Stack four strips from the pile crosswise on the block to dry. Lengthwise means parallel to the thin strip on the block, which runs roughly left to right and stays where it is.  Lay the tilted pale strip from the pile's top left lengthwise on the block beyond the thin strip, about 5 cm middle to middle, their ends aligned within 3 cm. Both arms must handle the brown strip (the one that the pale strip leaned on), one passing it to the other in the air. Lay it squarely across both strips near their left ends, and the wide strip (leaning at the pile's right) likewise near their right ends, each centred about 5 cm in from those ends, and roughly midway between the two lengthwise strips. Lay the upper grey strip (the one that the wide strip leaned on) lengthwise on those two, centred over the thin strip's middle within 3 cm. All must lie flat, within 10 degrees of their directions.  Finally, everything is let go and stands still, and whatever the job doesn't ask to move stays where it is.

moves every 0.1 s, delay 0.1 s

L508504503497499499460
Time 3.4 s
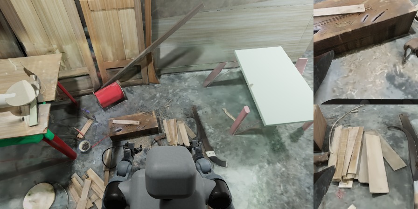C558 R559843385487560579599500516102e597784240 L453841382511559580599500486101e424785234

L516509506494499497460
L527511510492499495460
L529515512490498495474e508518531
L528512512492498495485e502514531
L527512512492499496494
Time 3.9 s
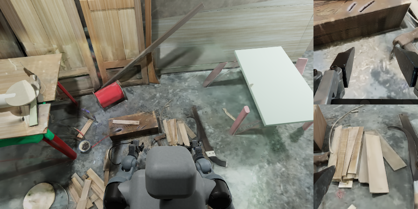C558 R559843385487560579599500516102e597784240 L464847385513569571599492490050e428791245

L530515511490499495500
L531515513490500496500e470502556
L519510509494500499500e479500539
L519510509494500499500
L526515509491499496500
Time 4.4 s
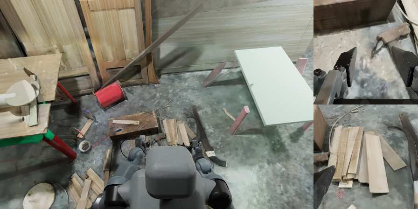C558 R559843385487560579599500516102e597784240 L476853389517577561598483495046e419793264

L531515513490499495500e503504545
L518510509494499498500e494498534
L517510510494499498500
L524516509490499496500
L530516513489498495500e516502539
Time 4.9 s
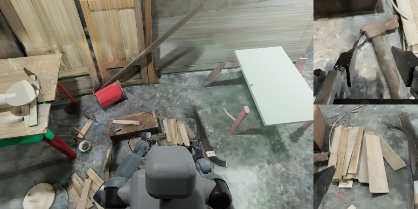C558 R559843385487560579599500516102e597784240 L490860393522585548597474501046e422795282

L515510510494499498500e502497530
L517511509494499498500
L524516508491499497500
L531516512489498495500e520497537
L516511509493498498500e503493530
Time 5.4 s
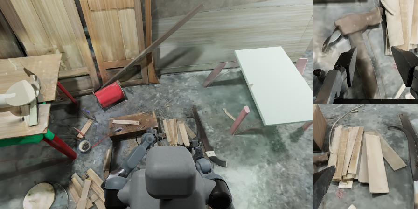C558 R559843385487560579599500516102e597784240 L504866397529590534594467508046e431796296

L510510509495499499500
L516512506493500498500
L518511507493499497500
L513509507495498498500e501490526
L508508505496499499500e493487526
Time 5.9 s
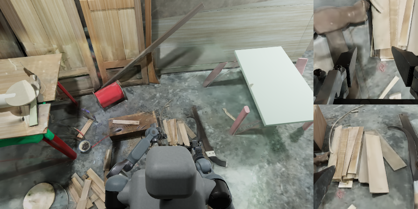C558 R559843385487560579599500516102e597784240 L513871400533591524592463514046e437794308

L504507505497501501500
L505505504498500500500
L506504502498499499500e497491515
L506504502497499499500e493488518
L502504504
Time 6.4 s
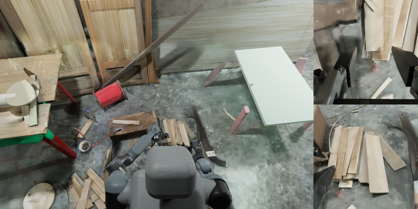C558 R559843385487560579599500516102e597784240 L517873402535592519591462518046e435789317

L504504504498500500500
L504503501e496491513
L501501501e492491511
L496502502
hold
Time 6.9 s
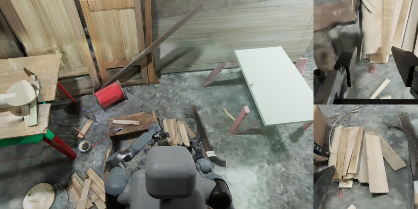C558 R559843385487560579599500516102e597784240 L519874403535592517591462518046e435786323

hold
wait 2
L502509507
L505518513500499499500
L504522511
L501523508e508489518
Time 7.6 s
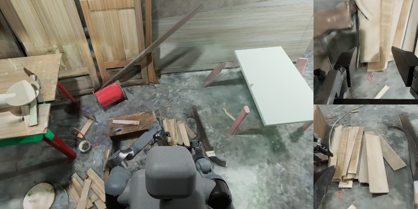C558 R559843385487560579599500516102e597784240 L521877405536592518590461518046e438785325

Re508497503 L502520505e506488518
Re510497504 L499517504
L500510501
L499504500
L499501501500500501460
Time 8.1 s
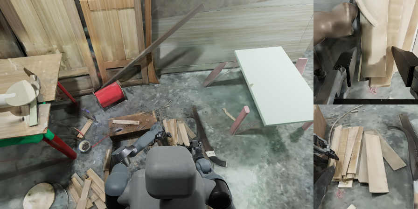C558 R559843385487560579599500516102e599783241 L522886408535592517590462519046e442782331

L500501500500500501460
L499500500500500500466e496494506
L499500500500500500470e495494506
L506496502501501501470
L518490503500500500470
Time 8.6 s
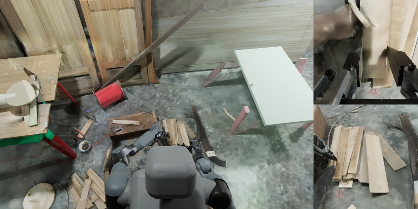C558 R559843385487560579599500516102e599783241 L522886408534592518591462519032e441780332

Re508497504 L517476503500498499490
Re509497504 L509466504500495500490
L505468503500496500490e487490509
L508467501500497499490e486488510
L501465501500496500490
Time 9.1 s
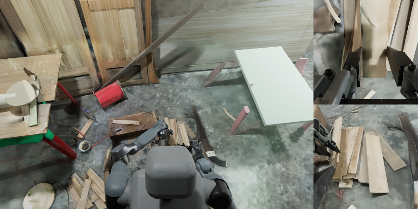C558 R559843385487560579599500516102e601782242 L527874409533593519590463524031e441779334

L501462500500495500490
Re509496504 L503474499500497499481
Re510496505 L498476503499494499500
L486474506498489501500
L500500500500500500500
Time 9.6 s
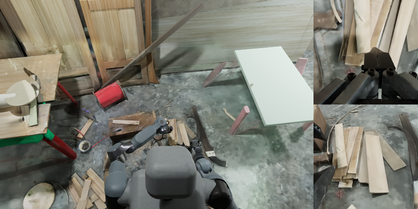C558 R559843385487560579599500516102e603781243 L525860411529593521587465534000e436777335

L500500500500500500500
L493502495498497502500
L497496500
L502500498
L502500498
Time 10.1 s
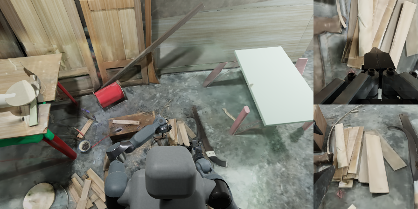C558 R559843385487560579599500516102e604781243 L523858412528593523587466536000e435776335

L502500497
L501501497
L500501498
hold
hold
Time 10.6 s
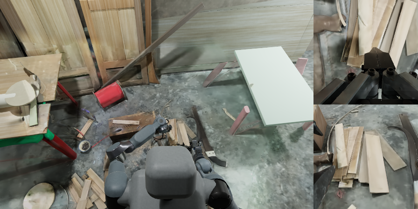C558 R559843385487560579599500516102e604781243 L523858411528593522587466536000e435776335

hold
hold
R493508505499499500460 L493496503499500502540
R487516509498497499460 L485493506499500505540
R481523512497496499460 L478490509500501507540
R479526514496496499470 L475490509500501508529
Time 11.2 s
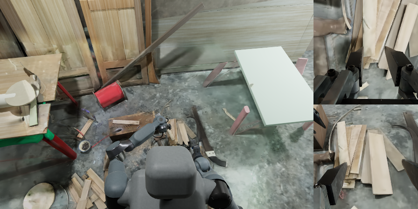C558 R555847388486561578598500518068e603784247 L519856413524595521588470536034e435774337

R479525513496496499483e497512528 L476489509500501508516
R479524514497496499492e498510529 L478488509499502508507
R479526514497495499500 L476488509499502509500
R478527514496495499500 L474489510500501509500
R480526513496496498500 L476490509500501508500e495481513
